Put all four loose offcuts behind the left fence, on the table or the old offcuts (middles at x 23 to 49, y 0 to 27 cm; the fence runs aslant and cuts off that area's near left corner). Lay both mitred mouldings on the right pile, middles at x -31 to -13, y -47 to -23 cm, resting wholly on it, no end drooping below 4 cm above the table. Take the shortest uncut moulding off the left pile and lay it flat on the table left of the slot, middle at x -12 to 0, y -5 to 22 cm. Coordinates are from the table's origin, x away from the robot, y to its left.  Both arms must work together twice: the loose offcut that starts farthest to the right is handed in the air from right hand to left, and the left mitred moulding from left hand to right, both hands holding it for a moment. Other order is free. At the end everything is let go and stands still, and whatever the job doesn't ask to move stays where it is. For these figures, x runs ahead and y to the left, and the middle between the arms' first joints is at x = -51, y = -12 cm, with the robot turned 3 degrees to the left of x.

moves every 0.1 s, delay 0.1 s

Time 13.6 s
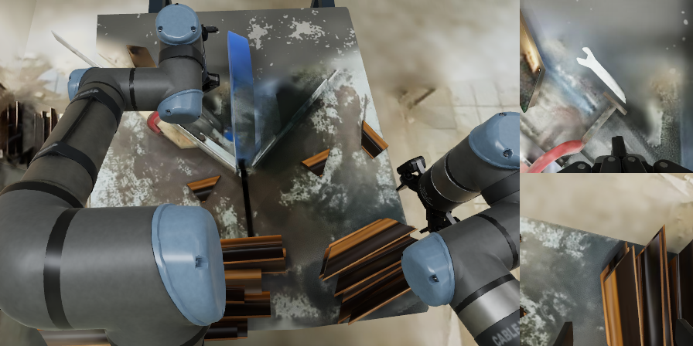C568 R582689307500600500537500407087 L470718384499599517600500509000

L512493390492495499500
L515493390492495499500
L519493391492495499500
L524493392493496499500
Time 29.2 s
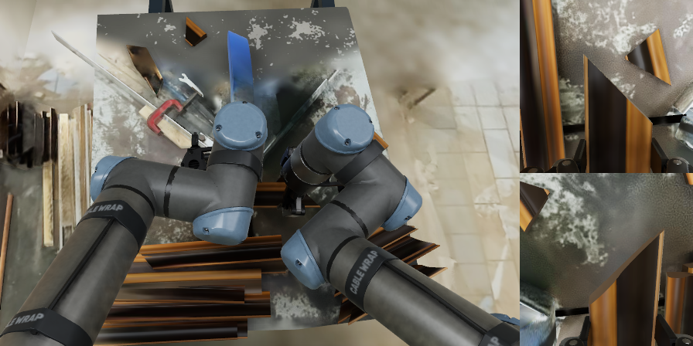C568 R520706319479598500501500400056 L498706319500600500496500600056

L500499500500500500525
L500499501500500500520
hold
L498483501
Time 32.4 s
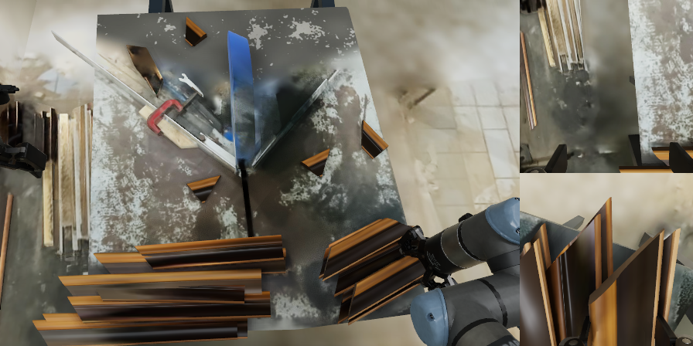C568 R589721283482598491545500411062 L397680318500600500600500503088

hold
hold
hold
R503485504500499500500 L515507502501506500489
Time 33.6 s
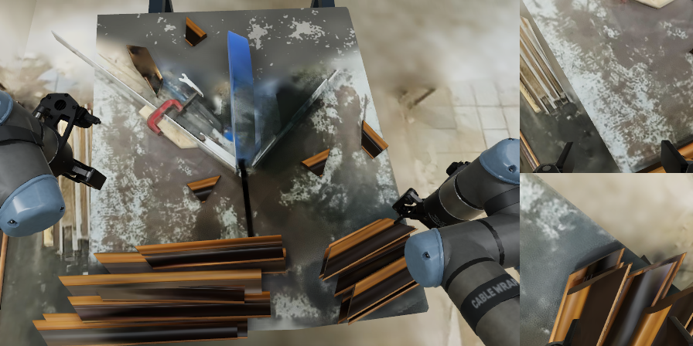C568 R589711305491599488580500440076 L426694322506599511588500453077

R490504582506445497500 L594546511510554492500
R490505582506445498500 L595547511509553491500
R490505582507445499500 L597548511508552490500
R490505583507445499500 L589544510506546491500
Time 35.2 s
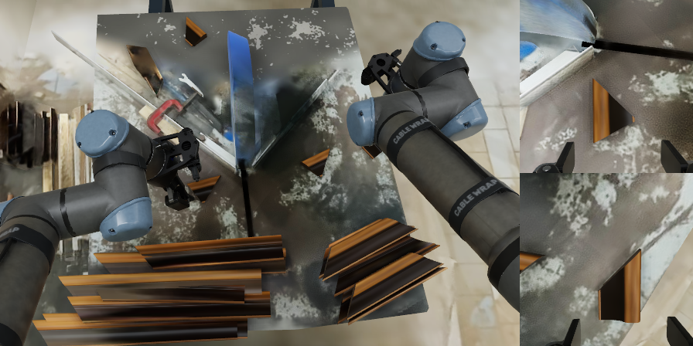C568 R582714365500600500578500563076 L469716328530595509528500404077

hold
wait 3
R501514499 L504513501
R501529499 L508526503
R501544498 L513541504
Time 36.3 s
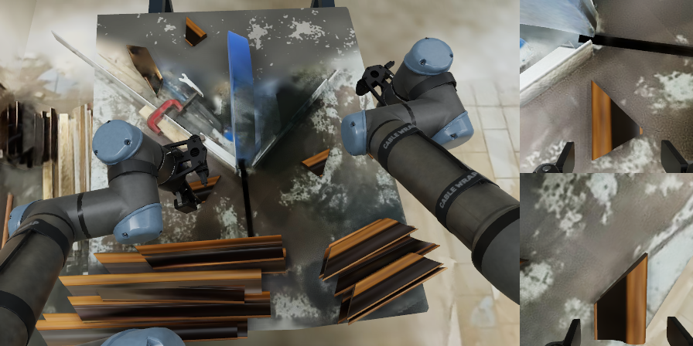C568 R582726365500600500578499563076 L473727329530595509528500404077

R500526499 L509525502
R500517499 L506516501
R500510499 L504509500
R500505499 L502505500
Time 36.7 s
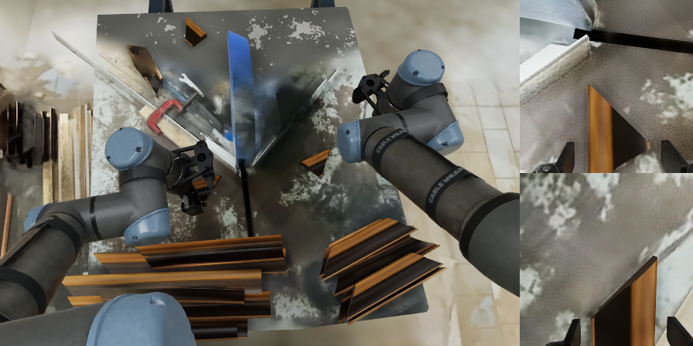C568 R582733365500600500578499563076 L475733330530595509528500404077

R500503499 L502503500
R500501499500500500460 L501502500500499500460
R500501499500500500460 L501501499500499500460
R500500500500500500460 L501501499500499500460
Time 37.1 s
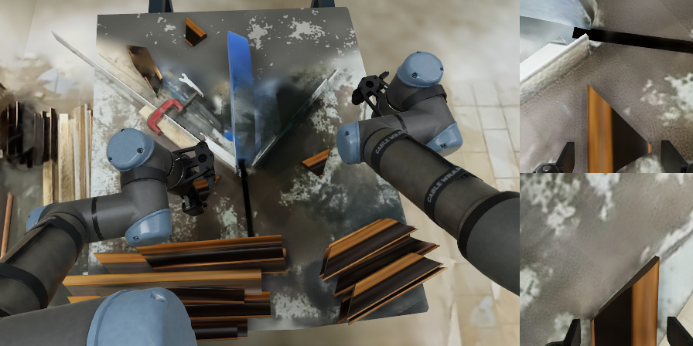C568 R582734365500600500578499563076 L475734330530595509528500404077

hold
R500500500500500500460 L500500500500500500460
R500500500500500500460 L500500500500500500460
R500488500500500500460 L497489499500500500460
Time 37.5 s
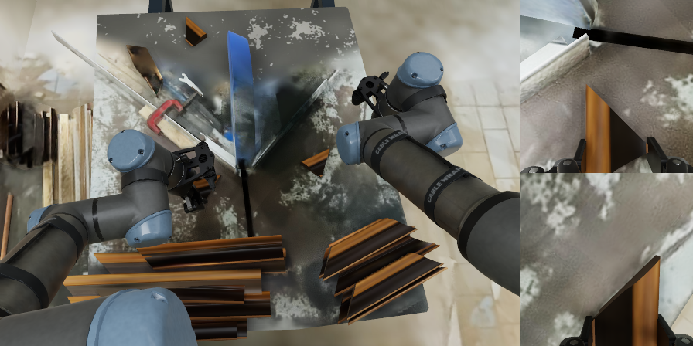C568 R582734365500600500578499563055 L475734330529595509529500404055

R500476500500500500460 L493477498500500500460
R500461500 L489463496
R499447502 L484451497
R499455501 L486459498
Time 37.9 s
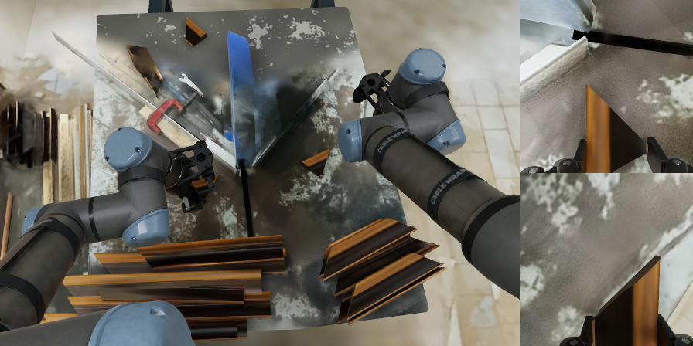C568 R582729364501600500578500563055 L474729328530595509529500404055

R499467501 L490469499
R500480501 L494481500
R500488501 L496489501
R500493501 L498494501
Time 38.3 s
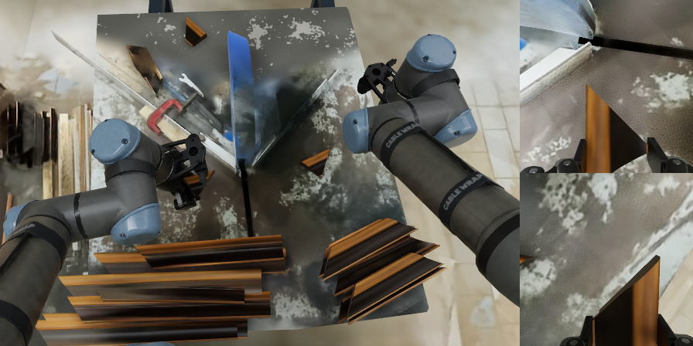C568 R582722364501600500578500563055 L472723328530595509529500404055

R499495501 L498496502
R499496501 L499497502
R500498501 L499498501
hold
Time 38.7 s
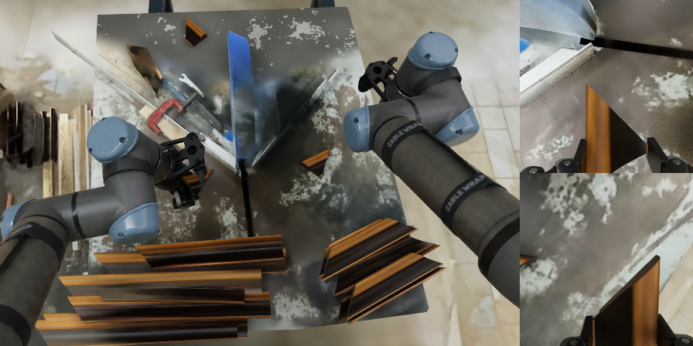C568 R582720365500600500578499563055 L471721328529595509529500404055

hold
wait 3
R486489496499505509490 L492490512499498500490
R473476493498509517490 L483479525499495500490
R458462489497516528490 L471464541499490500490
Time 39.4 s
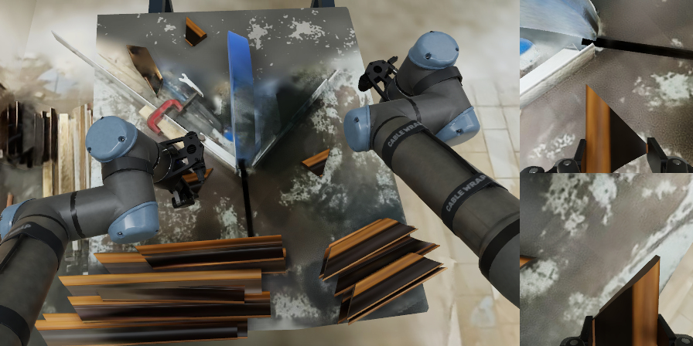C568 R581720365499600500578501562055 L471720329529595509529500404055

R448451486496520535490 L461453554499487500490
R443446485495523541490 L455445562500484500490
R441443485495524544490 L451441567500482500490
R442443485495525545490 L449440571500481500490
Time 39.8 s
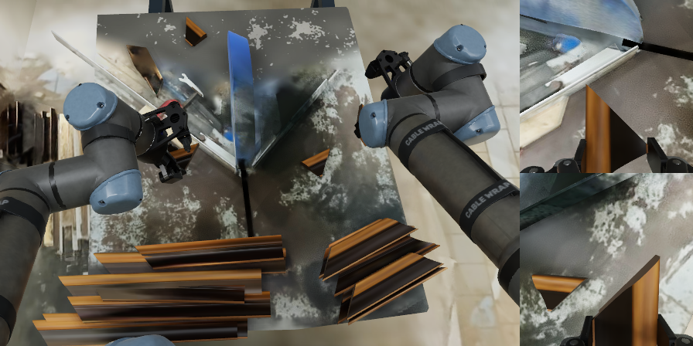C568 R570710362472596500583524549055 L463710341528595512538500408055

R443443486495525546490 L448441574500480500490
R444443486495525546490 L447445577500479500490
R446443486495525547490 L447448579500478500490
R446443485495525547490 L447454582499478500490
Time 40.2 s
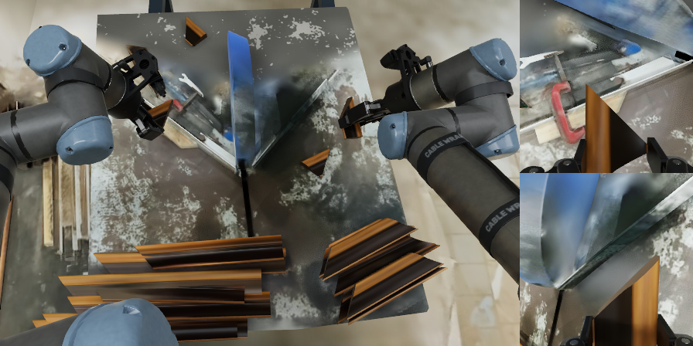C568 R553695359435576508574561528055 L449694361526595517555500416055

R447443484495525547490 L448458585499477500490
R447444483495525547490 L448464588499477500490
R449447483495523545490 L448469590500477500490
R458458483495518536490 L461479569500482500490
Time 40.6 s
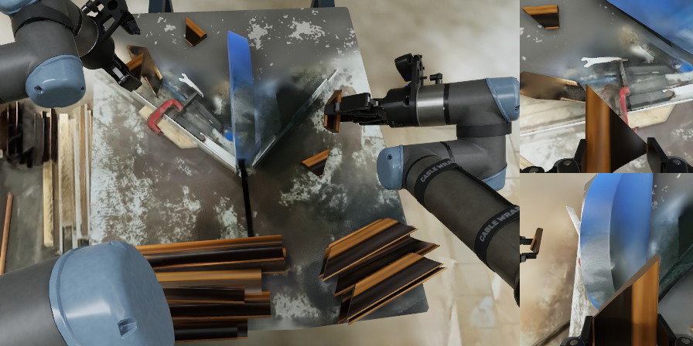C568 R542683357417551522554583514055 L438685380523595521568500427055

R454454482495518538490 L461483570500482500490
R449449481495520540490 L461486573500482500490
R448448481495519540490 L457488581500480500490
R448447482496519539490 L454489588500478500490
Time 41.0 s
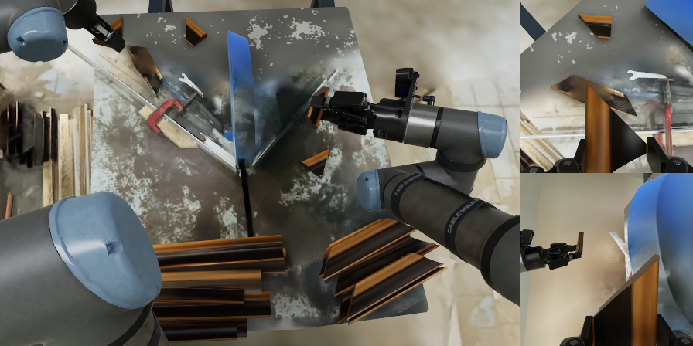C568 R530670354410523537526596504055 L427679400518595525580500440055

R460458485497514531490 L454498593500478500490
R473471488498509522490 L456507595499477499490
R485484492498505513490 L464528589499478499490
R493493495499502506490 L473548582499478499490
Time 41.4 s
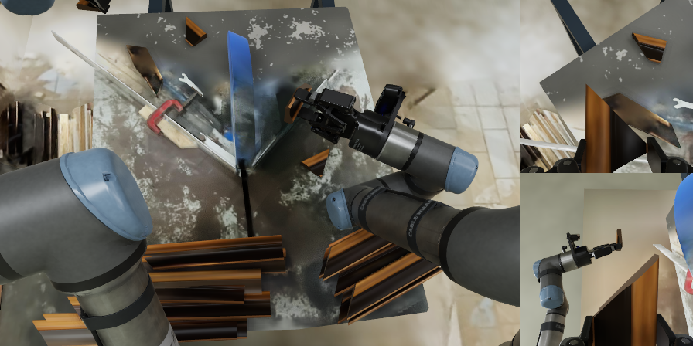C568 R521660351412502547502600501055 L416678423514595528590500456055

R496498497499501503490 L489570563500479500490
R498500499 L502586547500479500490
L511597532500480500490
L517603524500481500490
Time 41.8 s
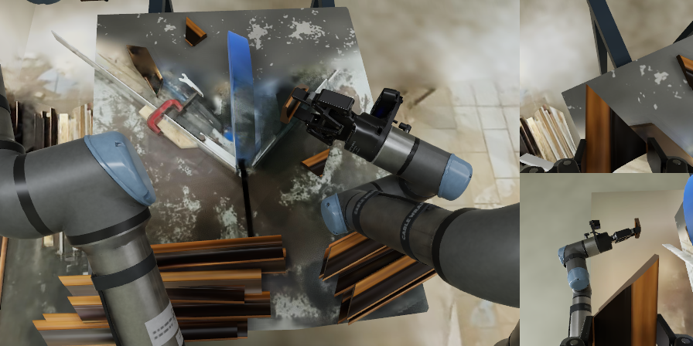C568 R520659351412500548499600500055 L413695438509595530596500472055

L518604520499483500490
L517603518499485500490
L513588517499489500490
L510575515500493500490
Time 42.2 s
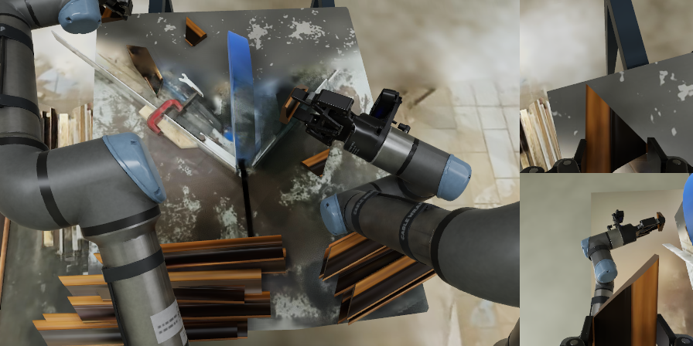C568 R520660351412500548499600500055 L417716443505595531599500485055

L507555512500496500490
L504538509
L503524506
L502515503
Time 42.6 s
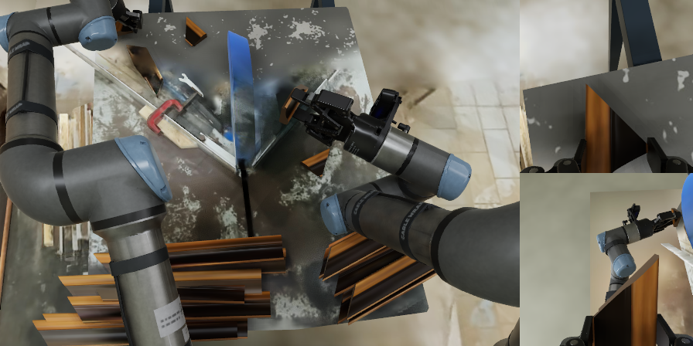C568 R520660351412500547500600500055 L418730446504595531599500489055

L502509502500500500515
L501505501500500500515
L501503501500500500515
L501503500500500500515
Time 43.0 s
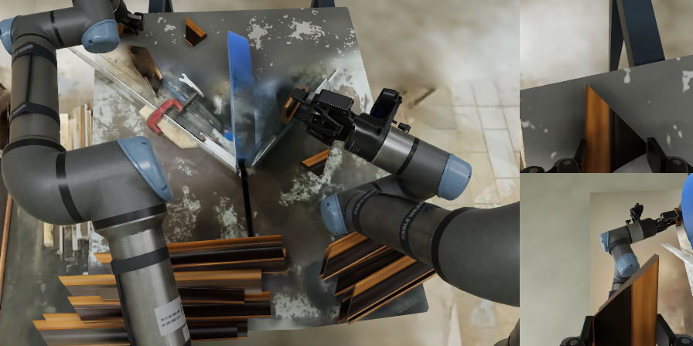C568 R520660351412500547500600500055 L418732447503595531599500489057

L501502500499500500512
L501502500
hold
hold
